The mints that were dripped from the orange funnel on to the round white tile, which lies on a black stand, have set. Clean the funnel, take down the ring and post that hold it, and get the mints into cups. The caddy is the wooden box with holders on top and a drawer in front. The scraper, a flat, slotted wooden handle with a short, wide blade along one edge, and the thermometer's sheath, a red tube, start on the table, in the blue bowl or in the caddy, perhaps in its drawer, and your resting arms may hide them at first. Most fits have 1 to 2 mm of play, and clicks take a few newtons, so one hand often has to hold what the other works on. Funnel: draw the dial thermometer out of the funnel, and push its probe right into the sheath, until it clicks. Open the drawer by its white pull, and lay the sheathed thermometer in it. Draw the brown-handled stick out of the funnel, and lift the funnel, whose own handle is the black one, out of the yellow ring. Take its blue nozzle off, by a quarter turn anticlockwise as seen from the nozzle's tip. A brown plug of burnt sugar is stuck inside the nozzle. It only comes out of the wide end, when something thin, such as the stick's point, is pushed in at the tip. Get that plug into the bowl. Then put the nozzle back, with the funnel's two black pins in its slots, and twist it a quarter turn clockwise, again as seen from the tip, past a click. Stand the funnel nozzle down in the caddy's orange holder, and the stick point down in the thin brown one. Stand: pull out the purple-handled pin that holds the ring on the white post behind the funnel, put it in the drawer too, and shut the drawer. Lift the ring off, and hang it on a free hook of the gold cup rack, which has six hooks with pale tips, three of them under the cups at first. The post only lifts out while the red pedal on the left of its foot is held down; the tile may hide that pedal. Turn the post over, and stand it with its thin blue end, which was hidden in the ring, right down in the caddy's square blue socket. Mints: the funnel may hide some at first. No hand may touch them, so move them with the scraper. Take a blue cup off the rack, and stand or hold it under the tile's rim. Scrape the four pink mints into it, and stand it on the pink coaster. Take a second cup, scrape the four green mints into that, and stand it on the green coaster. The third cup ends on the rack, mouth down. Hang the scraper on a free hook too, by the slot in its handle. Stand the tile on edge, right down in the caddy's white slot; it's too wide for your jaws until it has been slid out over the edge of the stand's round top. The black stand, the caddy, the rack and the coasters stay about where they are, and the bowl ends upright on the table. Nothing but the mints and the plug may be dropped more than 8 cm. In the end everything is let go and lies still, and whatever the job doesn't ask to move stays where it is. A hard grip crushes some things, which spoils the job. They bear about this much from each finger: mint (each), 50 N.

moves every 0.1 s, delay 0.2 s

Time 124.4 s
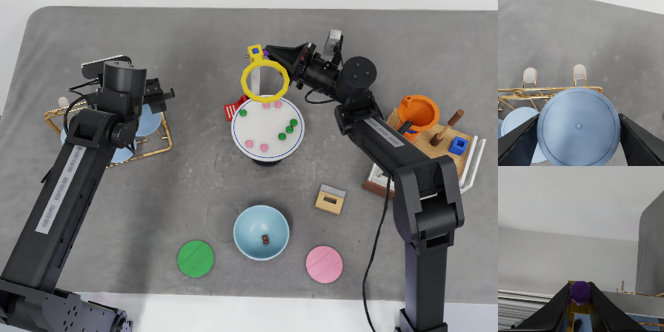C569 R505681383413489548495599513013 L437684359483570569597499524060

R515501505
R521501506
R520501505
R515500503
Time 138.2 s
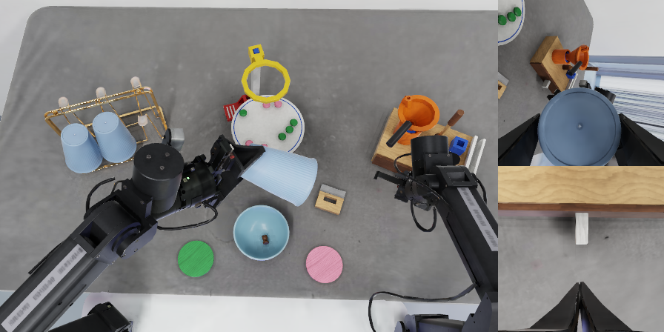C569 R581728321510596525591501459000 L500663314577539550536408516060

R500501498
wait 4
R495495498503499504500
R491491497506497507500
R484484496510495511500
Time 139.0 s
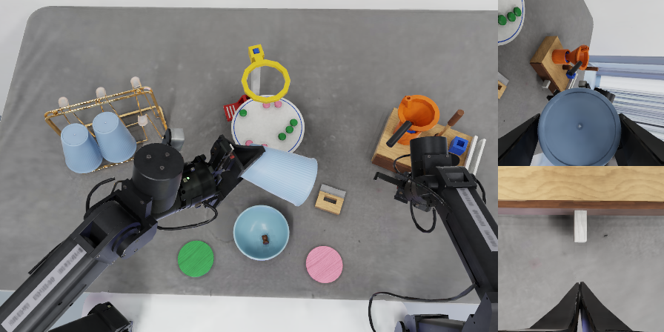C569 R581728320510596525591501459000 L500663314577539550536408516060

R479480495513494514500
R476478495514493515500
R476478495514492516500
R476477495515492516500
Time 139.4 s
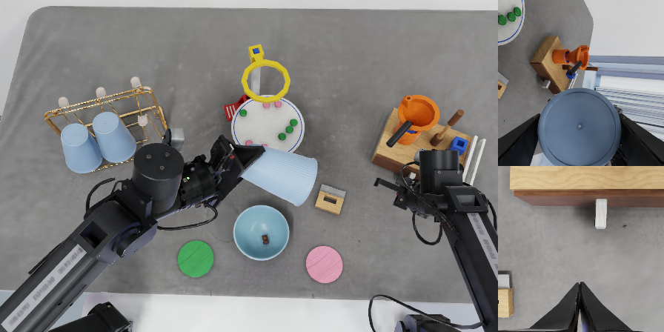C569 R575721317496593537591518464000 L500663314577539550536408516060

R476476495515492516500
R476475495515491515530
R476475495516491515530
R476474495516492515520
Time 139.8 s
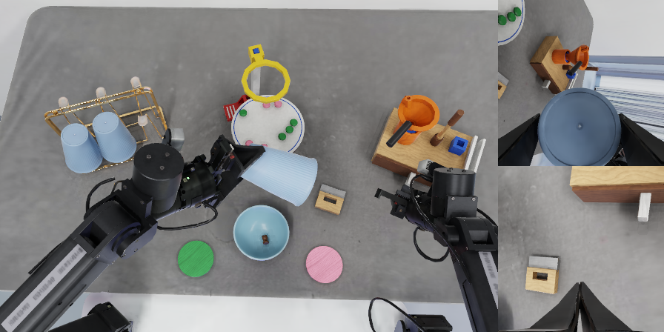C569 R567713314476582552588541476004 L500663314577539550536408516060

R476473495516492516500
R476473495515492516500
R476473494515492515500
R481476495513494513500
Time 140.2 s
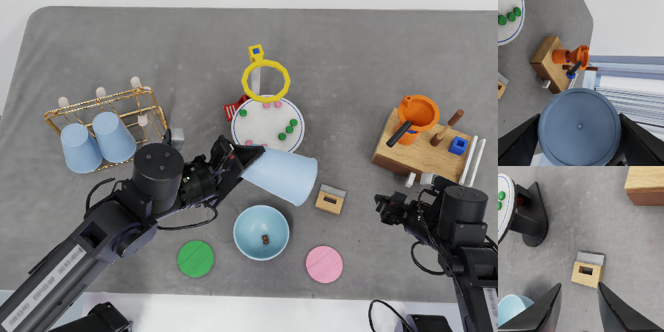C569 R559705311457565563580559494029 L500663314577539550536408516060

R484480497511495510500
R486482497510495509500
R486482496510495509500
R482477494513494512500
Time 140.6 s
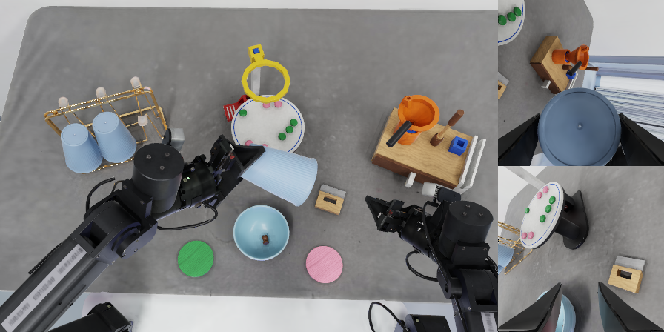C569 R553698308445549568571570507029 L500663314577539550536408516060

R479473493515493514500
R477470492516492515500
R477469492516492515500
R478468491517492516500
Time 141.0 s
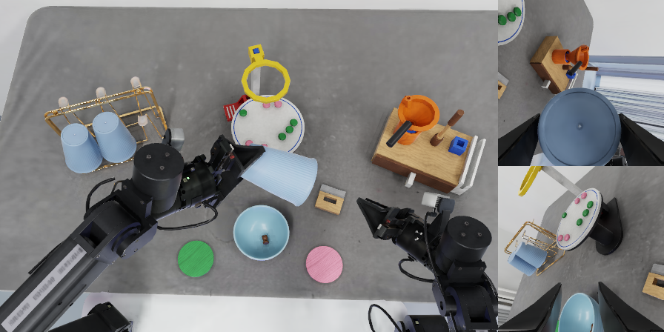C569 R546691306435530570559578522029 L500663314577539550536408516060

R479468491517493516500
R479467490517493516500
R480466490517494516500
R481467490517494516500
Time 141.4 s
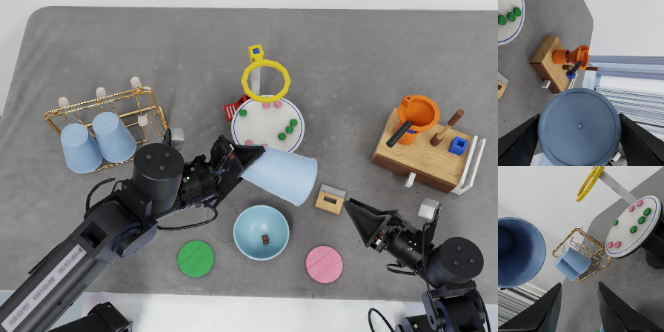C569 R538683302425504566541581542029 L500663314577539550536408516060

R482467490517495516500
R483467489517495516500
R484467488518495516500
R488472489515496513500
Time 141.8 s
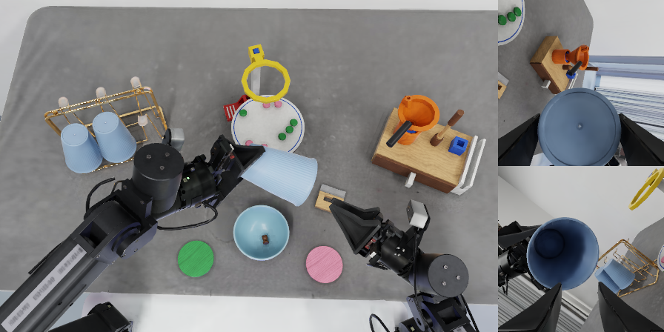C569 R530674299422478558521578558029 L500663314577539550536408516060

R492475490513497510500
R496484493508498506500
R499492496505499503500
R500496498
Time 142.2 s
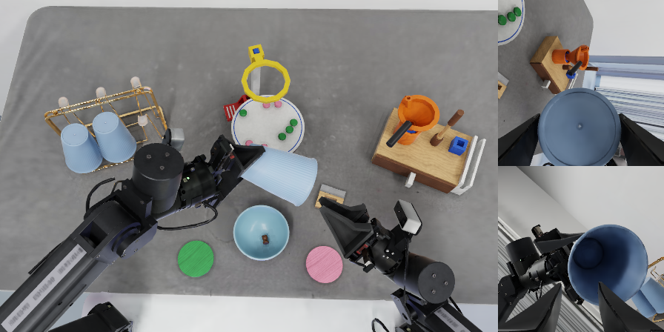C569 R525666296424459550508571570029 L500663314577539550536408516060

R500498498
R500499498
R500499498
R500499498
